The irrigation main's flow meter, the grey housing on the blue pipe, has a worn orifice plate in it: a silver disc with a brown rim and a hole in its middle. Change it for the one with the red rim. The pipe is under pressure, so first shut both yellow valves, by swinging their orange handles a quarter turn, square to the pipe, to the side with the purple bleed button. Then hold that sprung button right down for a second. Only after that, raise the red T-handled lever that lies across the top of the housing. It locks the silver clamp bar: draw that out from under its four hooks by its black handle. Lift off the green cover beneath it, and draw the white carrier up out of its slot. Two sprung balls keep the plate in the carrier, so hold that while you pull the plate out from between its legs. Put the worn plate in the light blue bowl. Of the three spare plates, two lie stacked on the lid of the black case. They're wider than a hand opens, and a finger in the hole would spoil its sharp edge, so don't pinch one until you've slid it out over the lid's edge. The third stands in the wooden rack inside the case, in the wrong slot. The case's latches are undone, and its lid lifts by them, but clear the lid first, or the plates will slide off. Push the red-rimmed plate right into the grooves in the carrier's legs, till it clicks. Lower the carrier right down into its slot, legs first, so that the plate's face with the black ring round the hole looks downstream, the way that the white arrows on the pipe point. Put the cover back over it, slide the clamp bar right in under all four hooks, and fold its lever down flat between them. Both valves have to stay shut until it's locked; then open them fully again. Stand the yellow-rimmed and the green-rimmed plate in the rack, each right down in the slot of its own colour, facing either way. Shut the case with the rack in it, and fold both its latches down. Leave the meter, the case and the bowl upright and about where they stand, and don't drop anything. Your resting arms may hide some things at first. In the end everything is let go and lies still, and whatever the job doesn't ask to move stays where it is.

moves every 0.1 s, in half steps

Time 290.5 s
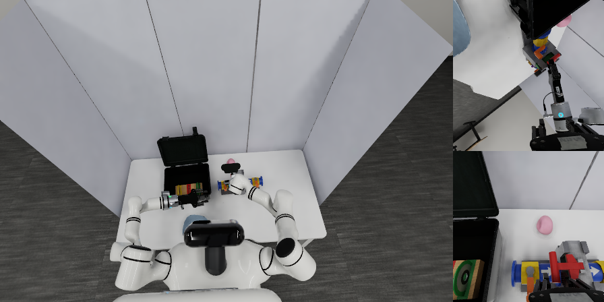C556 R502812403494586550599499513027e550730334 L470779366594525525494442581043e400748294

R502478496
R502478496
R502478496
R502478496
R502486499
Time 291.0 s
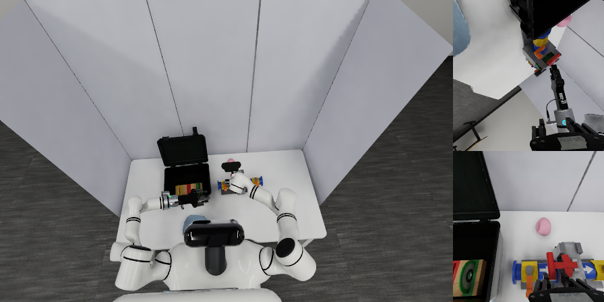C556 R502807402494586550599499512027e552728335 L470779366594525525494442581043e400748294

R500494500
hold
hold
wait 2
R494498505504496502500e506498501
R479500508514480502500e522496499
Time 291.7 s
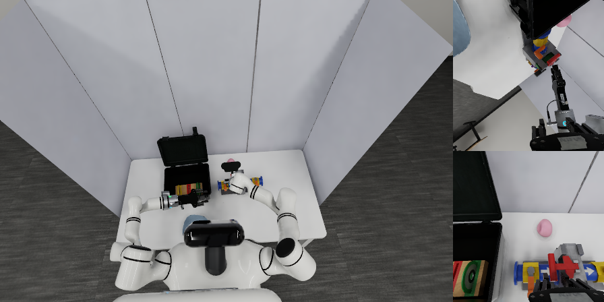C556 R500806403492585552599500516027e554728335 L470779366594525525494442581043e400748294

R462504498521462502500e538492497
R454516471518452504500e546490496
R458524449509454506500e546490496
R479522454504470505500e532492496
R496508481501488502500e516496498
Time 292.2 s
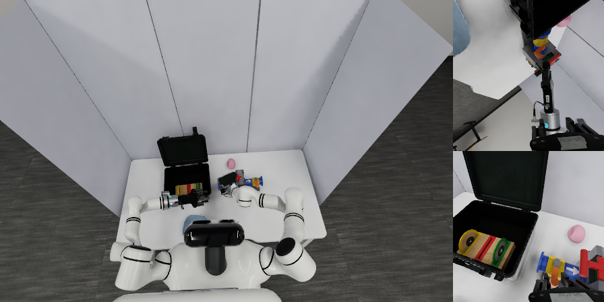C556 R491810394471579554588500548027e562726334 L470779366594525525494442581043e400748294

hold
hold
hold
hold
R501514502
R502524503
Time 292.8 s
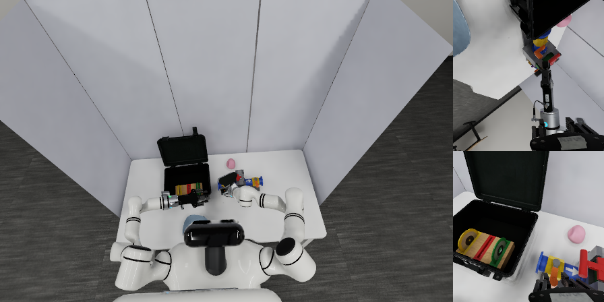C556 R491812395470579554588500548027e562726334 L470779366594525525494442581043e400748294

R500530503
R498528504
R498528504
R498528504
R497522502
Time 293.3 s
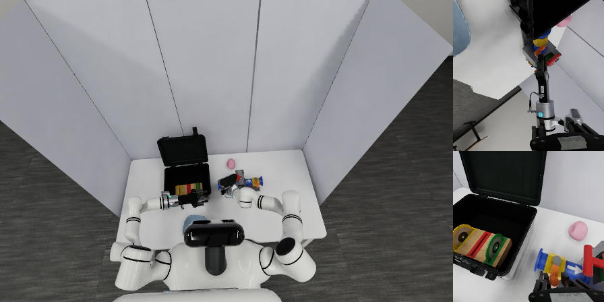C556 R491818396471579554588500548027e560729332 L470779366594525525494442581043e400748294

R496518498
R496510498
R499506498
R500502500500500500486
R500502500500500500486
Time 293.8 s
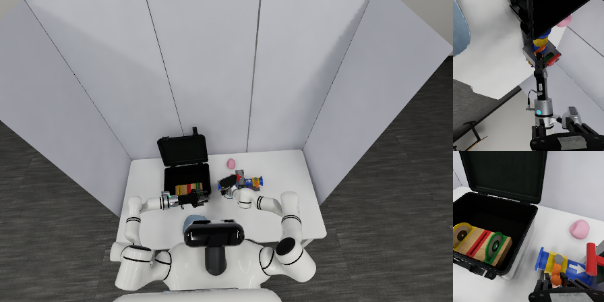C556 R491820396470579554588500548020e559730332 L470779366594525525494442581043e400748294

R499500498500500500491
hold
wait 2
R490502500500500500506
R480502500
R474500502
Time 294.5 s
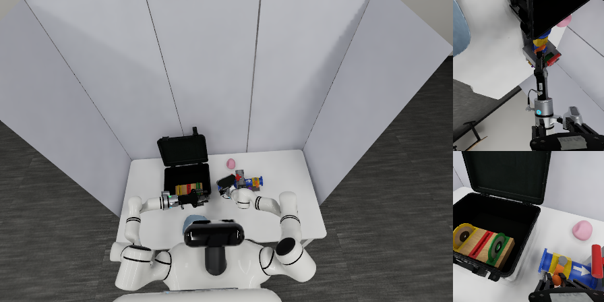C556 R488820396470579554587500549017e557731332 L470779366594525525494442581043e400748294

R475500503
R476502505
R476500508
R478500511
R478502514
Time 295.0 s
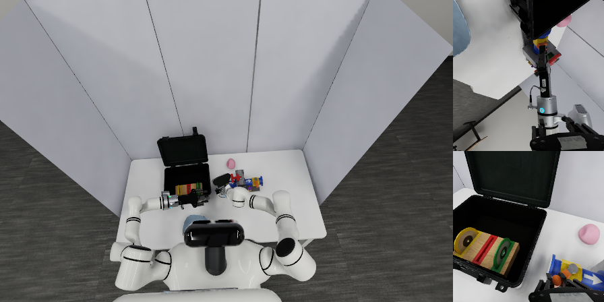C556 R483820398470579554587500549017e551730333 L470779366594525525494442581043e400748294

R479500515
R482500516
R484500519
R485500521
R488500521
